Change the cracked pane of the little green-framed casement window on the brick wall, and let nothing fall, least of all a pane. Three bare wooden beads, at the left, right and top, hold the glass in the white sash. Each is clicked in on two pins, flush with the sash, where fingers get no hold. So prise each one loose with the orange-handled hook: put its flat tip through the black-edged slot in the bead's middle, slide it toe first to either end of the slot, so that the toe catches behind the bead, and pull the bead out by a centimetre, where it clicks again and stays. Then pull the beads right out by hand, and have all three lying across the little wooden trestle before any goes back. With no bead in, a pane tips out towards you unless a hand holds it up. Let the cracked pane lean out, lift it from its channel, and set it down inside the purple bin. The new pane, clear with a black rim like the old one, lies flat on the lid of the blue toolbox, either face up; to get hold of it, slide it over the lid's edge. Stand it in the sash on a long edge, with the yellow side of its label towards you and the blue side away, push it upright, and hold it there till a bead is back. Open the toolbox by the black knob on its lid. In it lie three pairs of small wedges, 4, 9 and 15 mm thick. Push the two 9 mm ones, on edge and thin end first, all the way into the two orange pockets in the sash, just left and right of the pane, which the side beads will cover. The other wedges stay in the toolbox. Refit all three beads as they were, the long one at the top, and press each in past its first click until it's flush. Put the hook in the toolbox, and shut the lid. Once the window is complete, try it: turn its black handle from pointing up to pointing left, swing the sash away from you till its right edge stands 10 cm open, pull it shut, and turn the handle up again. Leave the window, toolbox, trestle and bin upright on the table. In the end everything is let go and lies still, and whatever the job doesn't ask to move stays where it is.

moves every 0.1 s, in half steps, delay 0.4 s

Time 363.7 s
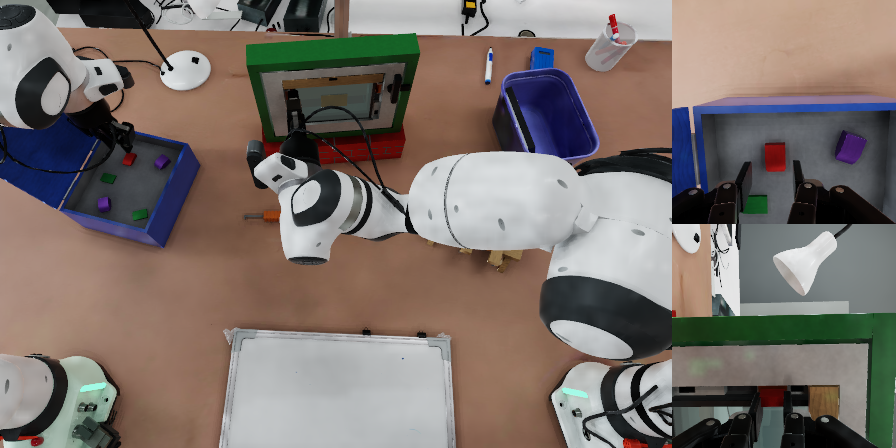C568 R477674390489502599500400502022e570601282 L377704379500600500596500473038e368567283

R495498502502500501508 L494514468498498499500
R496498494502500501508 L493530470
R498498486 L494538477
R501498480 L495540488
R502500479 L497534496
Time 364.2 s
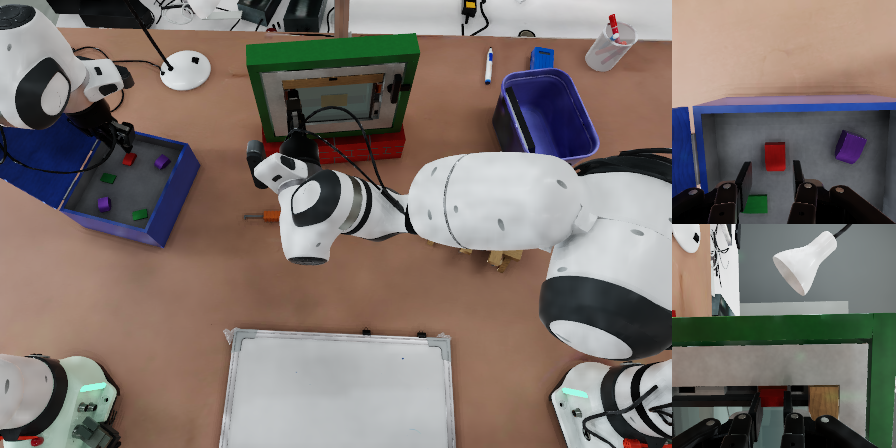C568 R477674391489502599500400502027e570601282 L377704377500600499596500473038e368567283

R504500470 L496532503
R504500466 L497532505
R506500461 L498534508
R509502460 L498536508
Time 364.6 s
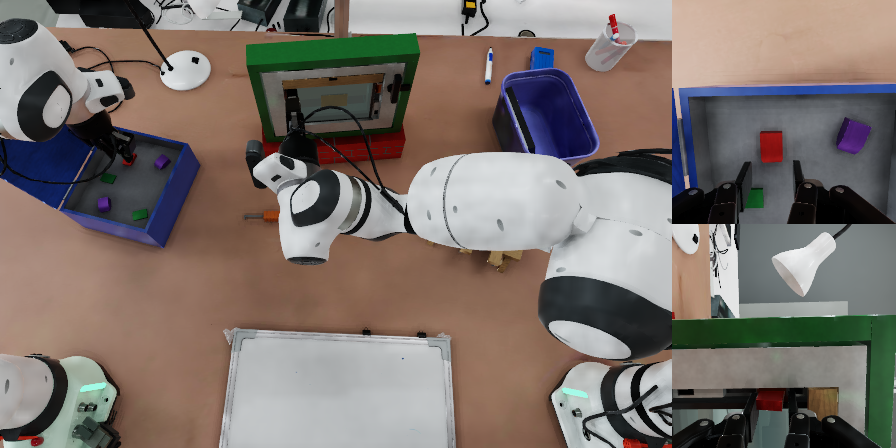C568 R476673391489501599500400501029e570601282 L377708374500600499596500473038e368567283

R513502464 L497538510
R515502470 L497540510
R516502472 L498538508
R517500475 L498532508
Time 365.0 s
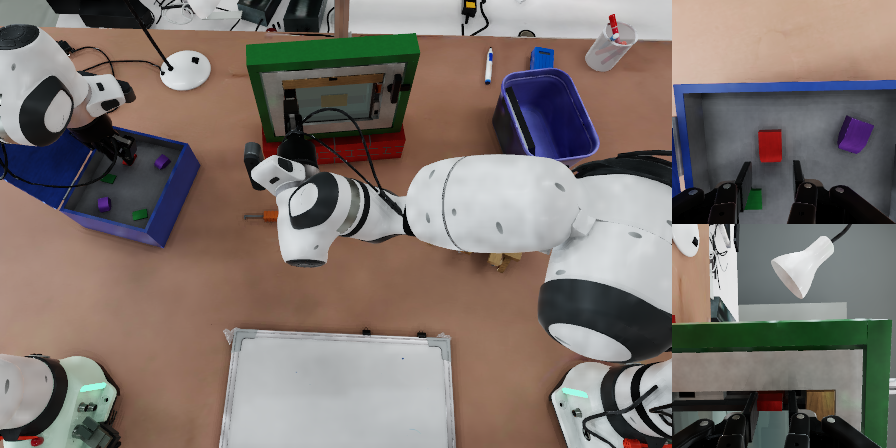C568 R475673389488501599500400501029e569601281 L377709374500600500596500473038e368567284

R517500475 L498528508
R517500475 L497524510
R516500477 L497522510
R514500480 L497520510
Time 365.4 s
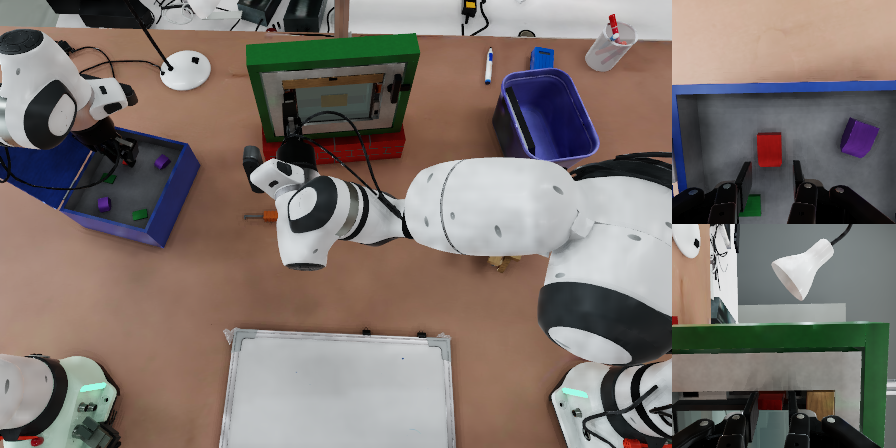C568 R475673388488500599500400500029e569601280 L377712374500600500596500473038e368568285

R512500488 L497520510
R509500496 L498520508
R506502501 L498516508
R503502504 L501508507
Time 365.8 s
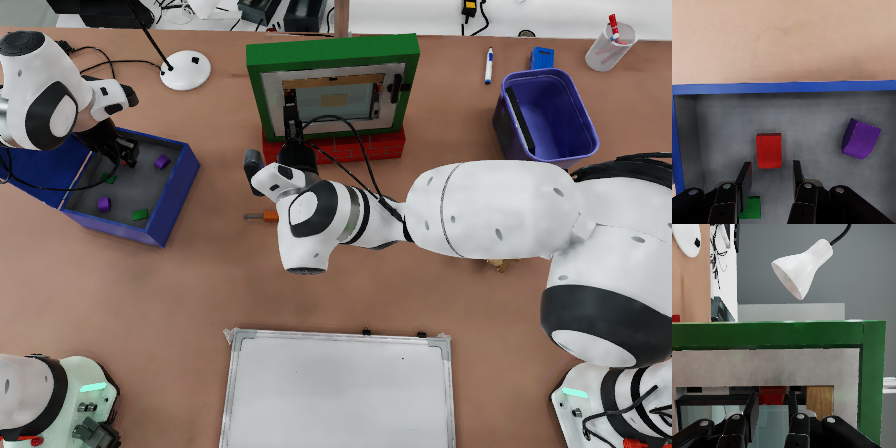C568 R476673386488500599500400500029e569600280 L377712374500600500596500473038e368568286

R498504504 L503500508
R497504505 L504496506
R500500500 L500500500
hold
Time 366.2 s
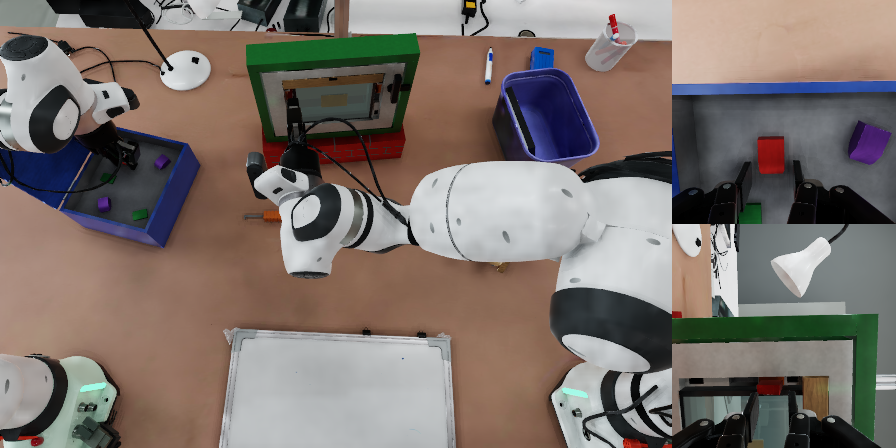C568 R477673384489501599500400501029e570598279 L376715374500600499597500474038e368569288

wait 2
R496502503 L503498499
R495504506 L504496502
R495504506 L504496502
R495504506 L502496501
R495504506 L502496501
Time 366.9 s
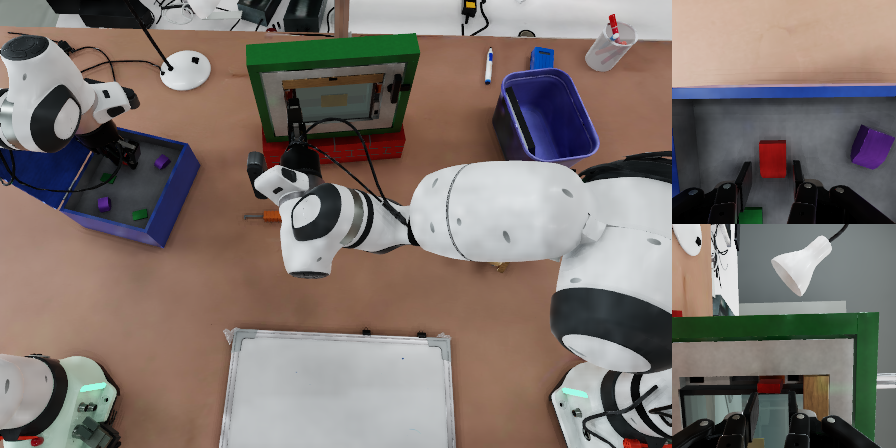C568 R478673384489501599501400501029e570598279 L376715374500600499597500474038e368570288

R495504506 L502496501
R495504506 L502496501
R495504506
R495504506
R496504504
R496504504
R496504503 L502498496
L502498496
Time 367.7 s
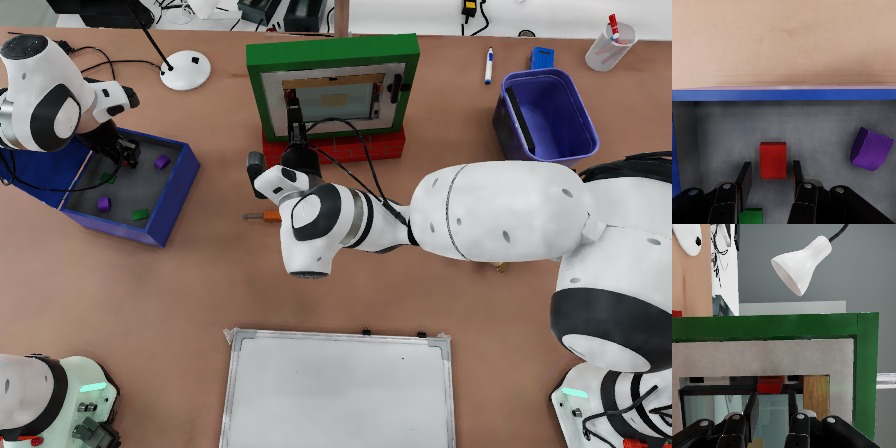C568 R478673385489501599501400501029e570598279 L376715375500600500597500475038e368570288

L502498496
hold
hold
R501498498500500500470
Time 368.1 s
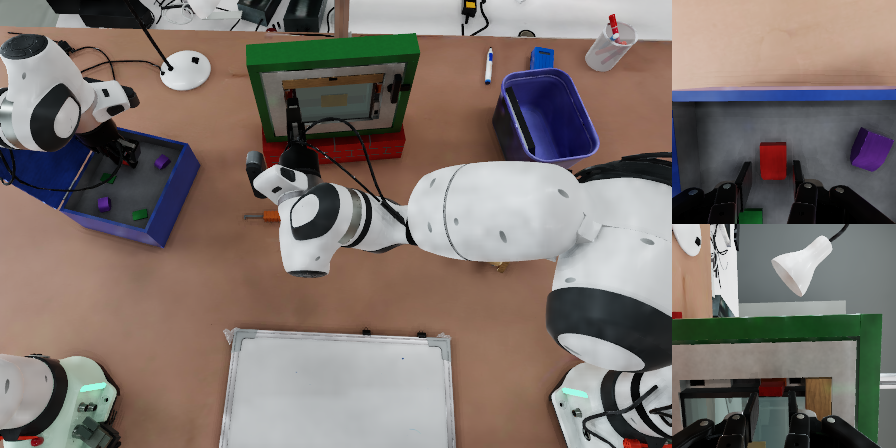C568 R477674385489501599501400501029e570599279 L376715375500600500597500475038e368570288

R501498498500500500470
R501498498500500500471
R501498498500500500487
hold
